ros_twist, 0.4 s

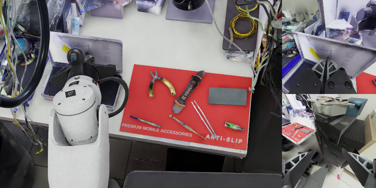R 262 -398 146, 75 31 -58, 40 -92 2, 82. L 504 263 81, 84 19 -52, 22 -98 0, 0. Camera 26 12 856, 43 12 -89, 7 -99 -10

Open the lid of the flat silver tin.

right_twist: {linear: {x: 0.000, y: 0.000, z: 0.000}, angular: {x: 0.00, y: 0.00, z: 0.00}}
right_gripper: {position: 0.082}
left_twist: {linear: {x: 0.027, y: -0.005, z: -0.012}, angular: {x: 0.00, y: 0.00, z: 0.00}}
left_gripper: {position: 0.000}
